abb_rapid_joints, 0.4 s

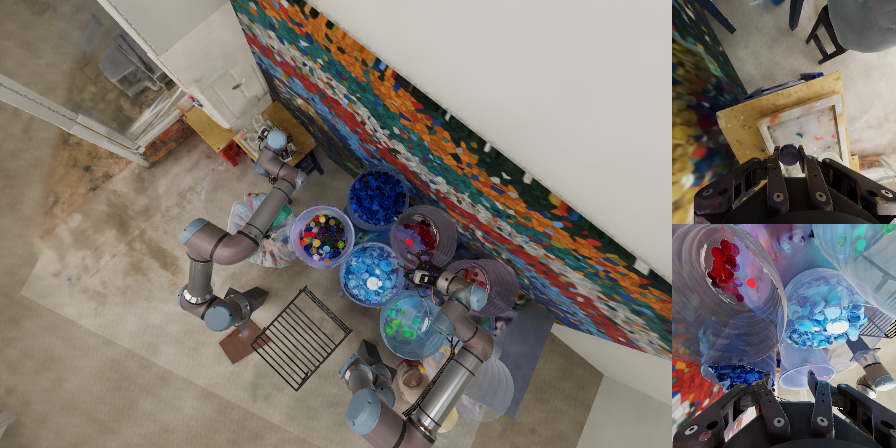R joints 75 -85 92 -89 -45 -99, 564 -205 356, 9 71 -70, -99 15 3, 59. L joints 86 -44 64 -120 -76 -53, 830 533 101, 18 23 -95, -78 62 0, 31. Camera 476 56 1569, 8 4 -100, 43 -90 0
T_ROB_R: MoveAbsJ [75.0,-85.3,92.0,-88.7,-45.2,-98.5], vmax, fine, tool0;
T_ROB_R: g_MoveTo 59.0;
T_ROB_L: MoveAbsJ [86.4,-43.5,63.6,-119.6,-75.9,-53.4], vmax, fine, tool0;
T_ROB_L: g_MoveTo 31.4;

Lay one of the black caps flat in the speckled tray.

T_ROB_R: g_MoveTo 58.3;
T_ROB_L: MoveAbsJ [89.0,-39.5,61.1,-120.8,-74.8,-55.7], vmax, fine, tool0;
T_ROB_L: g_MoveTo 0.1;
